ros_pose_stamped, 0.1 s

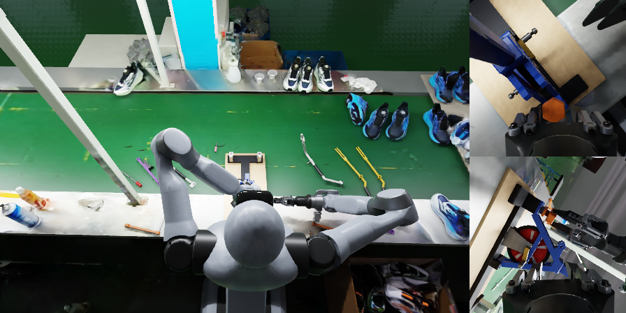R 324 -114 136, 3 100 -6, -52 7 85, 39. L 260 2 95, 10 -5 -99, -59 -81 -2, 46. Camera -192 33 1330, 54 2 -84, 3 -100 -1
right_pose: {position: {x: 0.3242, y: -0.1139, z: 0.1365}, orientation: {x: -0.185, y: 0.703, z: 0.658, w: 0.196}}
right_gripper: {position: 0.0386}
left_pose: {position: {x: 0.2600, y: 0.0015, z: 0.0951}, orientation: {x: 0.948, y: -0.312, z: 0.056, w: 0.010}}
left_gripper: {position: 0.0465}

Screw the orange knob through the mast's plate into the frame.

right_pose: {position: {x: 0.3243, y: -0.1139, z: 0.1365}, orientation: {x: -0.184, y: 0.703, z: 0.658, w: 0.195}}
right_gripper: {position: 0.0388}
left_pose: {position: {x: 0.2599, y: 0.0014, z: 0.0951}, orientation: {x: 0.948, y: -0.312, z: 0.057, w: 0.014}}
left_gripper: {position: 0.0024}
